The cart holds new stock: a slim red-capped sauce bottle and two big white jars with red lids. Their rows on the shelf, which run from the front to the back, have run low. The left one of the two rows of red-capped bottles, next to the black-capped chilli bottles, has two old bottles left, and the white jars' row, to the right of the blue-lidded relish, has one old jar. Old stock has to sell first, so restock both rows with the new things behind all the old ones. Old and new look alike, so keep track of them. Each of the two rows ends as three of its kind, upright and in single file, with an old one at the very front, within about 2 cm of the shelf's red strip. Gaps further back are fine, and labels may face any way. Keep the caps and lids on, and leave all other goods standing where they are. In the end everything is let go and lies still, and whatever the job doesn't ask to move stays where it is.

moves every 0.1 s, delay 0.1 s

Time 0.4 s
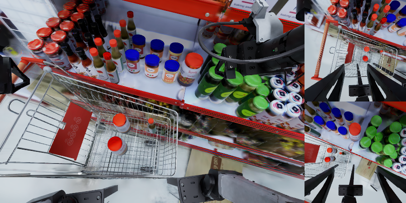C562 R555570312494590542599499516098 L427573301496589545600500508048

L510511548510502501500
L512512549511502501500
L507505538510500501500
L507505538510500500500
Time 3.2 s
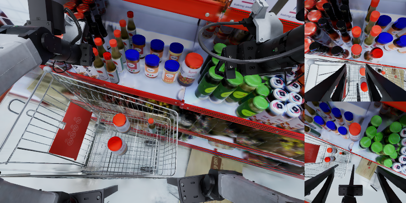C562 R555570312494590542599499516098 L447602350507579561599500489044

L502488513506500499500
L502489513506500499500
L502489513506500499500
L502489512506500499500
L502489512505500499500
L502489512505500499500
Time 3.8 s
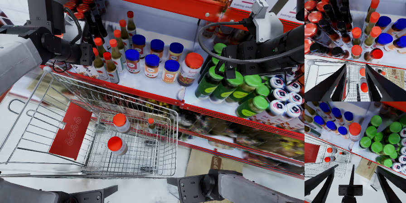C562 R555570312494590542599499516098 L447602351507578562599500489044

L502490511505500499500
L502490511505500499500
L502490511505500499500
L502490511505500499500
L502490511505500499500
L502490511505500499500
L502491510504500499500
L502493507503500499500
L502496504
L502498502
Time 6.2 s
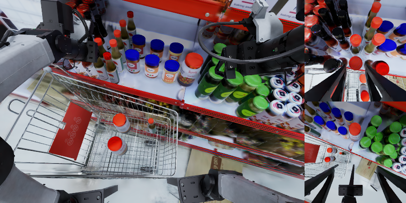C562 R555570312494590542599499516098 L449606359508575565599499489044

L501504508
L501505507500500500500
L500506506
L499505505
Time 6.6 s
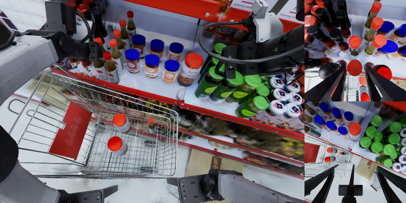C562 R555570312494590542599499516098 L449608361508575566599499489044

L499503503
L499501502
L498499501
L498499501
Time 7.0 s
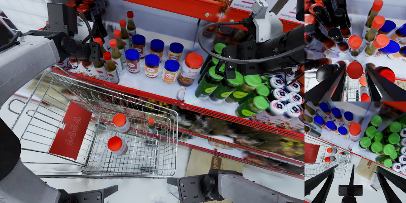C562 R555570312494590542599499516098 L449609362508575566599499489044

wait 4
L499500501500499501460
L499500500500499501460
L499500500500500501468
L500500500500500500469
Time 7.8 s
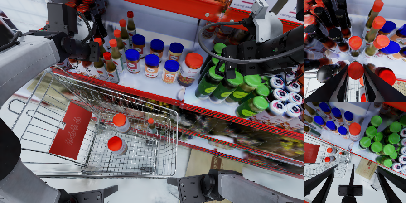C562 R555570312494590542599499516098 L449609362508575566599499489032

L500500500500500500469
L501481504505500500490
L501462508511500500490
L500446506511500500490
L501431504512500500490
L501420503512500500490
L501428503513500500490
L500429500512500500490
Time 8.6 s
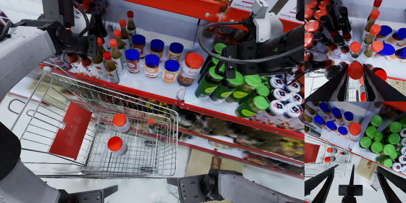C562 R555570312494590542599499516098 L449601363508574566599499489032

L497438485509501500490
L494440472508501500490
L492441461512502500490
L491442455515503500490
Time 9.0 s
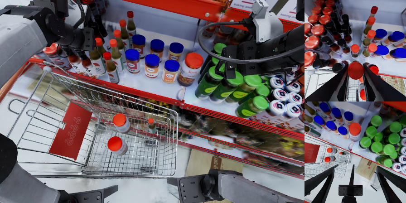C562 R555570312494590542599499516098 L449594360508575566599499489032

L491452467515503500490
L502460473514503500490
L514468475513504500490
L520473472511505500490
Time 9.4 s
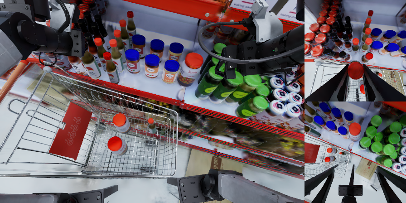C562 R555570312494590542599499516098 L447588347509573568599499489032

L531469477512505500490
L538464485513506499490
L541465489513505498490
L541469490512504498490
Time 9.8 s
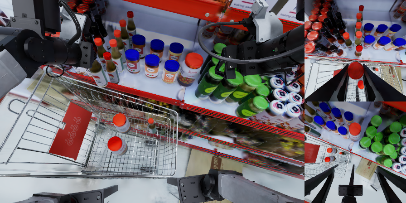C562 R555570312494590542599499516098 L457588339513573567598499482032

L540471491512503497490
L539470492512503497490
L525468496512501497490
L526468499512501496490
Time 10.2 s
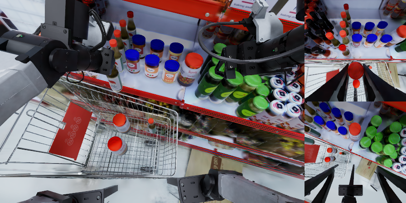C562 R555570312494590542599499516098 L473589334519574565596498474032

L530469500512501496490
L536470500512502496490
L531471502511502496490
L533470510511502495490
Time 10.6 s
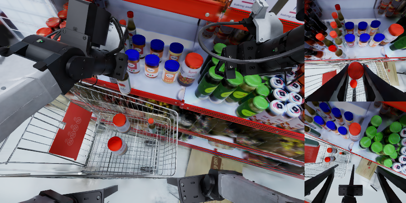C562 R555570312494590542599499516098 L482589331521574564595499469032

L535470518511502495490
L538468523512502495490
L531471533510501496490
L524473542508501496490
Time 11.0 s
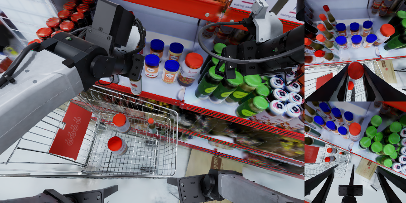C562 R555570312494590542599499516098 L494590333525574562593498465032

L513474539508499497490
L508477540509500496490
L505478539510501496490
L506477541511501495490
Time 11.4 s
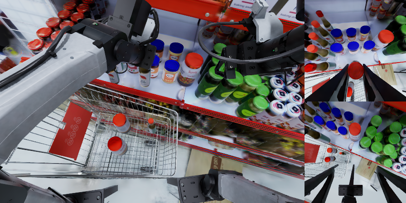C562 R555570312494590542599499516098 L500591343526574562593498464032

L505489533511501496490
L504499524511502496490
L503496517511502496490
L503501515510502496490
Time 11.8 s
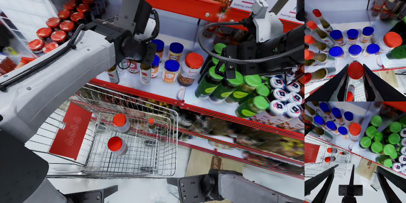C562 R555570312494590542599499516098 L501597350526574562593498464032

L502503515510501496490
L502500515511501496490
L502497515511501496490
L501494512509500497490
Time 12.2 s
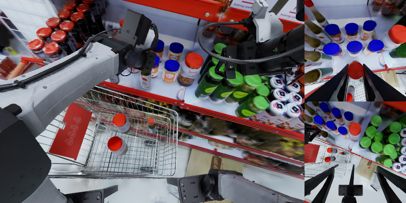C562 R555570312494590542599499516098 L501606350526575561593498463032

L500491509507500498490
L500491507506500498490
L500492505505500499490
L500494503504500499490
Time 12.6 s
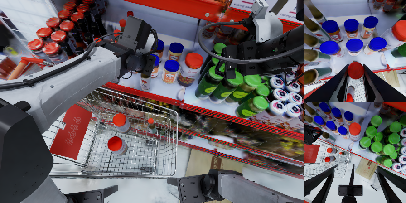C562 R555570312494590542599499516098 L501609350526575561593498464032

L500497502502500500490
L500500500
L499502499500499500490
L499505498499499501490
L498505498
L498505498
L497505498
L497505498
L497505498
L497505498
L497505498
L497505499
L497505499
L497505498
L497505498
L497505498
L498505498
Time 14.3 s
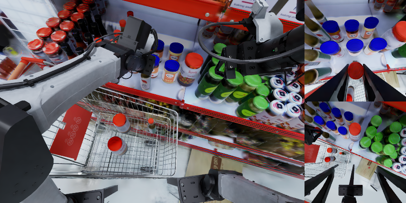C562 R555570312494590542599499516098 L501609350525575561593497464032

L498505498
L498505497
L497505498
L498505498
L498505497499500501514
L498505497499500501512
L498505497499500501511
L499502498
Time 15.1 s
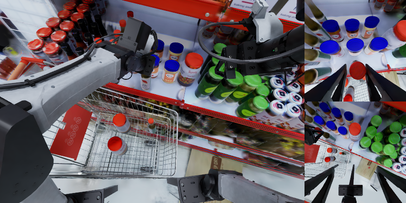C562 R555570312494590542599499516098 L501610350525575561593498464043

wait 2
L496479490501501500500
L494458482503501499500
L492449476503500498500
L490443473504500498500
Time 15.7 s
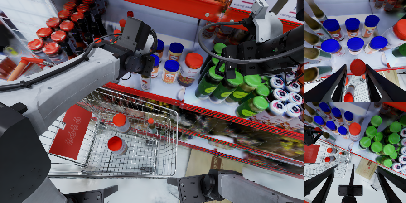C562 R555570312494590542599499516098 L500607349525575561594498465043

L480446480503500499500
L470453487
L461468497500500501500
L453476505
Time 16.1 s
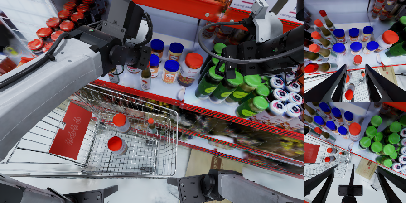C562 R555570312494590542599499516098 L495592345525572564594497466043

L456483506501501501500
L461490507500502501500
L466494508500504501500
L467497510499504501500
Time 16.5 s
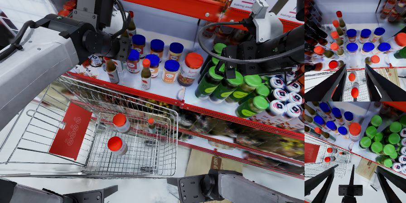C562 R555570312494590542599499516098 L480591349521573565596498471043

L464497513500504501500
L464497515500504501500
L466498514499504501500
L467499514499504501500
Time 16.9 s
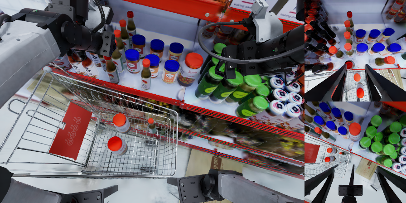C562 R555570312494590542599499516098 L466591354519573566596499473043

L467500515499504501500
L468501514499504500500
L473505515499504500500
L480506514499504500500
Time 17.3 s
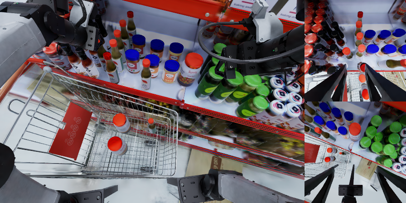C562 R555570312494590542599499516098 L454592360517573566597500475043

L488506513499505500500
L492504511500505499500
L494501507500504499500
L497500506500504499500
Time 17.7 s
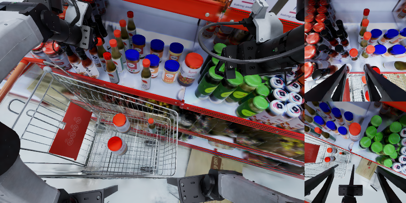C562 R555570312494590542599499516098 L449595364517574565597500474043

L500500507501504499500
L502501508501504499500
L502502508500503499500
L502502509501503499500
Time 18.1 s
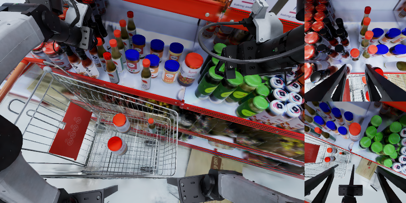C562 R555570312494590542599499516098 L448597365518574564597500474043

L503500510502503499500
L503498507502503499500
L503496506502503499500
L503494505502503499500
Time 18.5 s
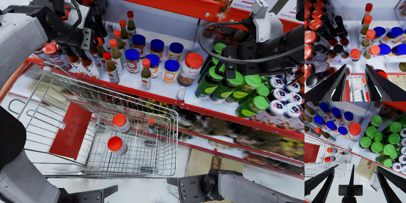C562 R555570312494590542599499516098 L448599367518575564597499474043

L503493505502503499500
L503493505502503499500
L503493505502503499500
L503495504502503499500
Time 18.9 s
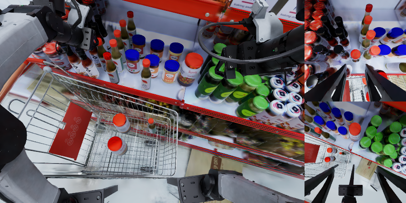C562 R555570312494590542599499516098 L448599367518575564597499474043

L503495504502503499500
L503495503502503499500
L503495503502503499500
L503495503501503499500
L503496503501503499500
L503495503501503499500
L503496502501503499500
L503496502501503499500
L503496502501503499500
L503496502501503499500
L503496502501503499500
L503496502501503499500
L502497502
hold
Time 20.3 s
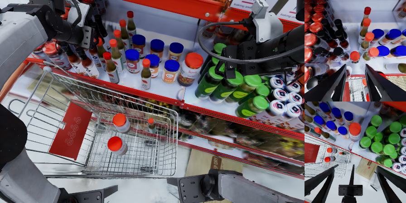C562 R555570312494590542599499516098 L449598368519573565596499472043

hold
hold
hold
hold
hold
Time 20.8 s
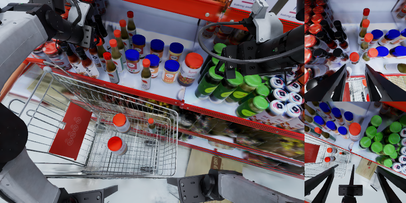C562 R555570312494590542599499516098 L450597368520573565596499471043

L499501498
L498501498
L499506506501499501500
L500510514
L501515518
L502516519
L503512515
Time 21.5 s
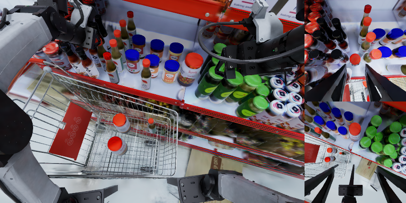C562 R555570312494590542599499516098 L450602371521574564596498471043

L504506513503499501500
L503502512504499501500
L502501512504499501500
L502502511503499501500
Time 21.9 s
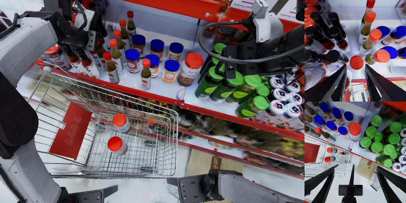C562 R555570312494590542599499516098 L450606373521575563596498471043

L503503510
L503504509502499500500
L502503508
L502500507
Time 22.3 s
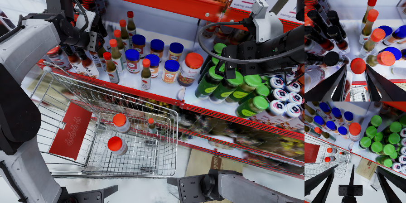C562 R555570312494590542599499516098 L450608375521575563596498471043

L503498506
L503498505
L503498505
L502498505
L502498505
L502498505
L502498505
L502498504
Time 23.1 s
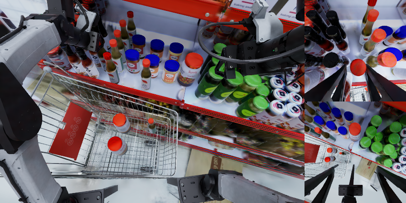C562 R555570312494590542599499516098 L450609376521574564596498471043

L502498504
L502498504
L501498504
L501498504
L501498504
L501498504
L501498504
L501498503
L501498502
hold
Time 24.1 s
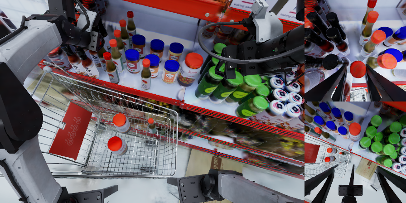C562 R555570312494590542599499516098 L450609376521574565596499471043

hold
hold
hold
L500500500499499500460
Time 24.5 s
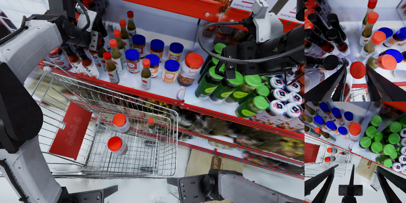C562 R555570312494590542599499516098 L450608377520573565596499471043

L500500500500500500460
L499500499499500500467
L499500499499500500468
L500500499499500500468
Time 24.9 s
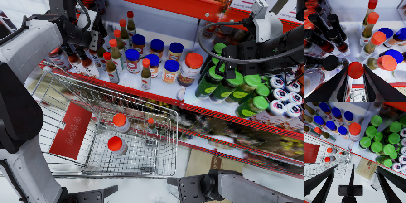C562 R555570312494590542599499516098 L450608377520573565596499472033

L501482502504501499490
L502465505509501499490
L501455504509501499490
L501446502509501499490
L501432498511501499490
L501423493512501499490
L500427478511501499490
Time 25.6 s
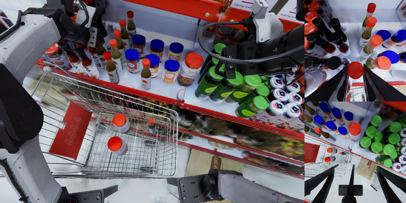C562 R555570312494590542599499516098 L450604377520574565596499472033

L501433478511501499490
L500433469511502499490
L501441475511502499490
L499448468510502499490
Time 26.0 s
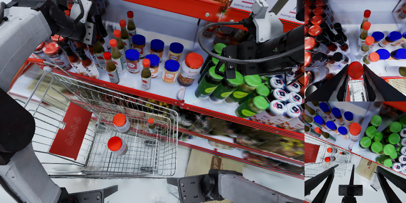C562 R555570312494590542599499516098 L450596371520573565596499472033

L498451462509503499490
L498453465509503499490
L493447464514503499490
L489444463518503499490
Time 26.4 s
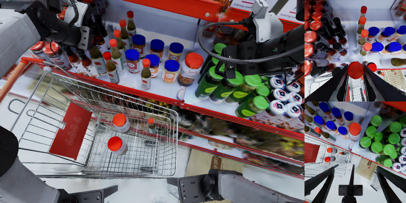C562 R555570312494590542599499516098 L450593360520575563596498472033

L491450472518504499490
L497452473517504500490
L504456472517505500490
L507462472515505500490
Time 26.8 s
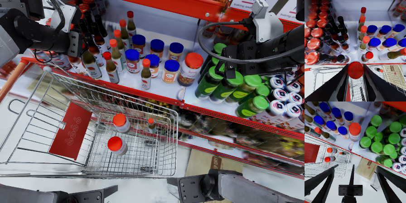C562 R555570312494590542599499516098 L447590349519573566596499473033

L520463475514503499490
L532461482514502499490
L540464484513500498490
L546465487513500497490
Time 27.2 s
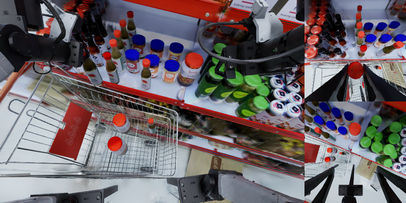C562 R555570312494590542599499516098 L452589340519573566596500472033

L542465492513498496490
L537465496514496496490
L535466508514495496490
L533466518513495495490
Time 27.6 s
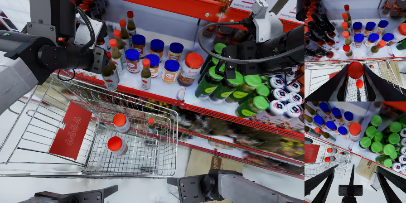C562 R555570312494590542599499516098 L468590336521573565595500470033

L532467527513496495490
L525470542511496496490
L518471549510496497490
L510468542511497497490
